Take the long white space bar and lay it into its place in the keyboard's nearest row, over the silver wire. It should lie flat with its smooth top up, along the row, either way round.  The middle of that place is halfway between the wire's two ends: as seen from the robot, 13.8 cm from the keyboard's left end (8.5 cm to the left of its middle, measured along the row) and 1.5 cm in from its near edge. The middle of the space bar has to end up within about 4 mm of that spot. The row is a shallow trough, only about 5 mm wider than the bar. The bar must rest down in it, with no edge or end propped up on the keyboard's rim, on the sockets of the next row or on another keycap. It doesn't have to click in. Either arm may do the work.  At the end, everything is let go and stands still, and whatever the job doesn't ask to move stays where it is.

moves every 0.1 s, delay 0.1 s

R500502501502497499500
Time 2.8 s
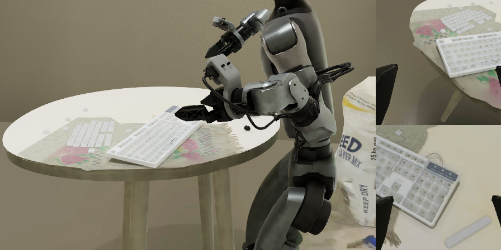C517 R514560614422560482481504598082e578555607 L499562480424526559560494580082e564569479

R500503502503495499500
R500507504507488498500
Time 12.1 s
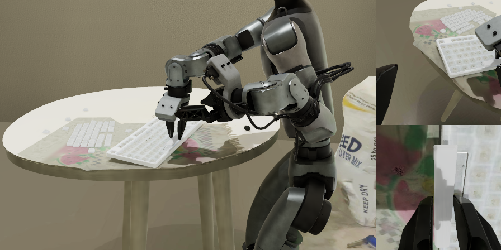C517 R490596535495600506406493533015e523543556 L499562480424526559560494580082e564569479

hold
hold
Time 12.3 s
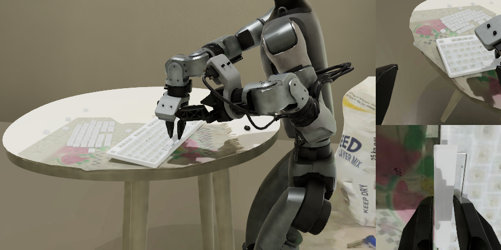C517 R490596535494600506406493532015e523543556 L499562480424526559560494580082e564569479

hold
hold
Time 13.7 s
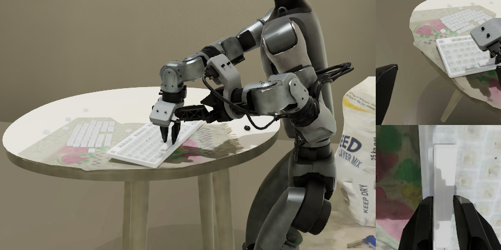C517 R486600537493600506406491532015e524543554 L499562480424526559560494580082e564569479

R502502501
R502502500
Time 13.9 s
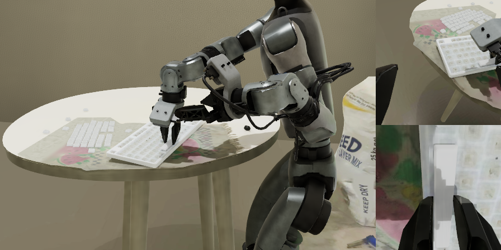C517 R487600537493600506406491532015e524544554 L499562480424526559560494580082e564569479

R502502500
R501502500
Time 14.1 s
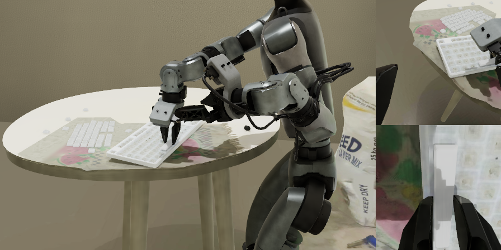C517 R487600537493600506406491532015e524544554 L499562480424526559560494580082e564569479

hold
R501501501500501500514
R501500501500501500507
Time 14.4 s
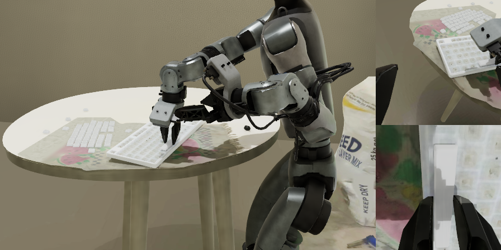C517 R487600537493600506406491532015e524543554 L499562480424526559560494580082e564569479

hold
hold
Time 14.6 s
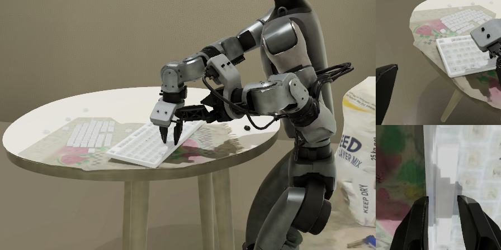C517 R487600536494600506406492533022e524544554 L499562480424526559560494580082e564569479

R500495501
R500491501
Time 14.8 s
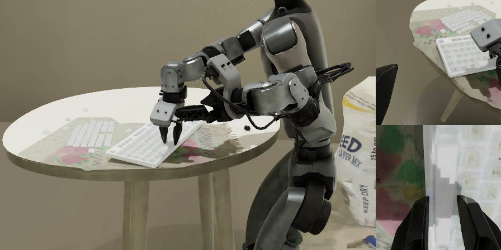C517 R487600536493600506406492533022e523544555 L499562480424526559560494580082e564569479

R500483500500500500521
R499477499500499501521
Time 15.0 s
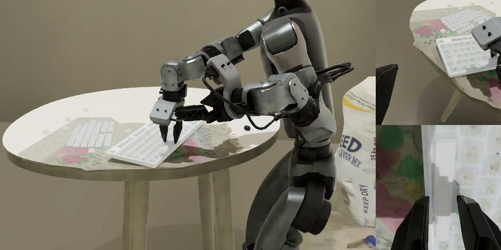C517 R487599537494600506406492533026e523543556 L499562480424526559560494580082e564569479

R498474499500499501534
R499474499500499501524
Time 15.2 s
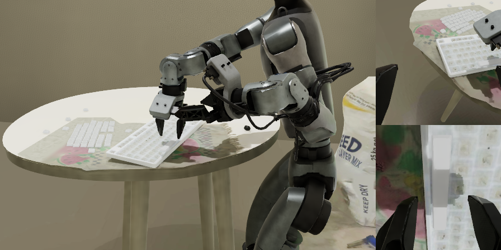C517 R487596537494600506406492533040e522542557 L499562480424526559560494580082e564569479

R500475499500500500530
R500476499500500500520
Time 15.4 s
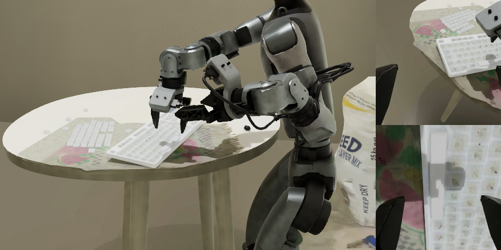C517 R486591537493600506406491532067e521539558 L499562480424526559560494580082e564569479

R501482498500500500510
R500487499
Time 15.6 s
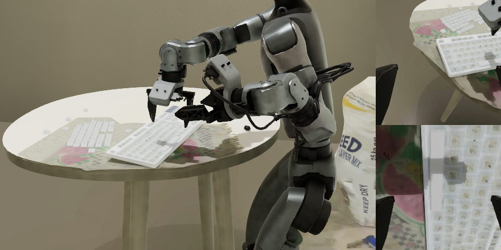C517 R487588537493600506406492532080e520537558 L499562480424526559560494580082e564569479

R500493499e497488501
R499495499e498489500
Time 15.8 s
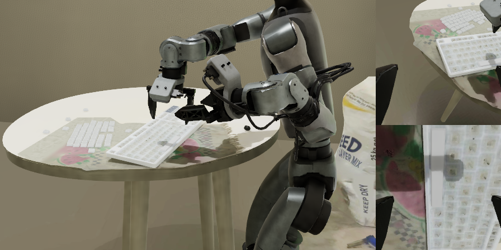C517 R487585537493600507406492532081e519535559 L499562480424526559560494580082e564569479

R501498499
hold
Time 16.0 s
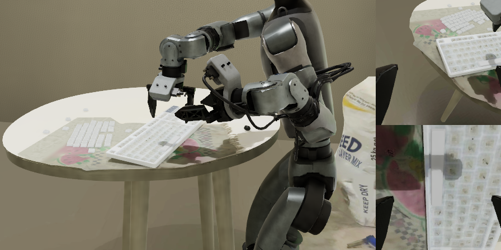C517 R487585537494600507406492532081e519534559 L499562480424526559560494580082e564569479

R498497500
R497497500
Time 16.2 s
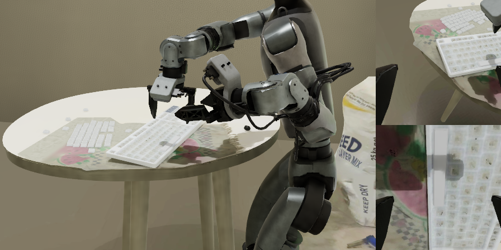C517 R488585537494600506406493532081e519534559 L499562480424526559560494580082e564569479

R498497500
R499498500
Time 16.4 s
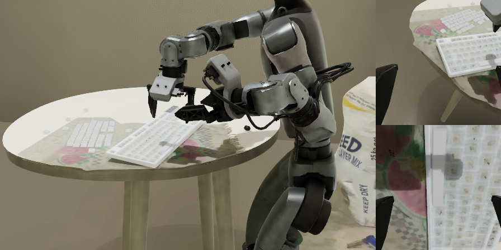C517 R487585537494600507406492532081e519533559 L499562480424526559560494580082e564569479

hold
hold
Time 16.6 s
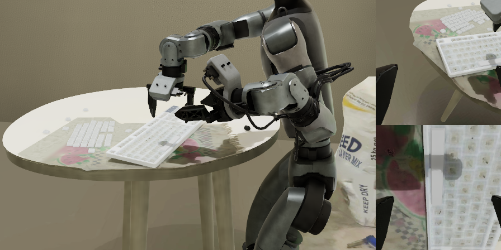C517 R487585537494600507406492532081e519533559 L499562480424526559560494580082e564569479

hold
hold
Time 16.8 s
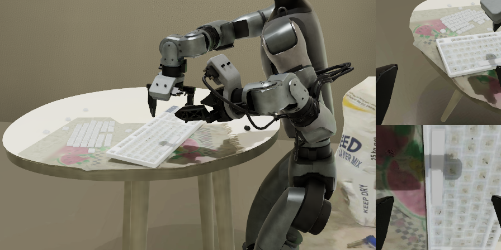C517 R487584537494600506406492532081e519533559 L499562480424526559560494580082e564569479

hold
hold
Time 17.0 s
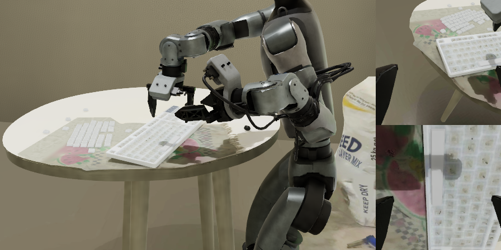C517 R487584537494600506406492532081e519533559 L499562480424526559560494580082e564569479

hold
hold
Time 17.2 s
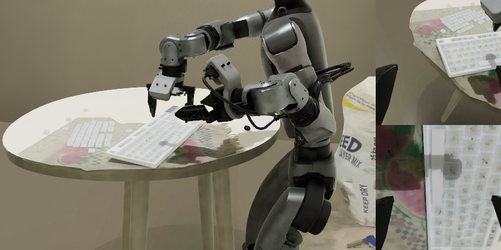C517 R487584537494600506406492532081e519533559 L499562480424526559560494580082e564569479

hold
hold
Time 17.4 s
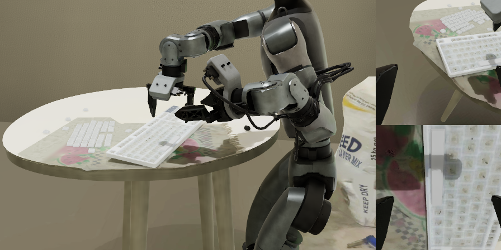C517 R487584537494600506406492532081e519533559 L499562480424526559560494580082e564569479

hold
hold
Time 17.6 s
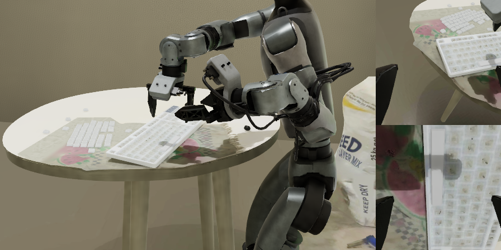C517 R487584537494600506406492532081e519533559 L499562480424526559560494580082e564569479

hold
hold
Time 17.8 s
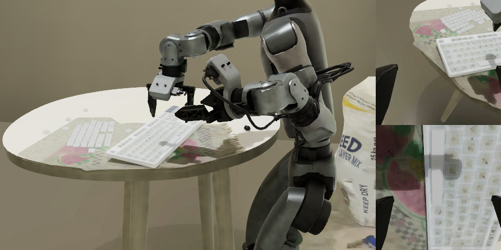C517 R487584537494600506406492532081e519533559 L499562480424526559560494580082e564569479

done
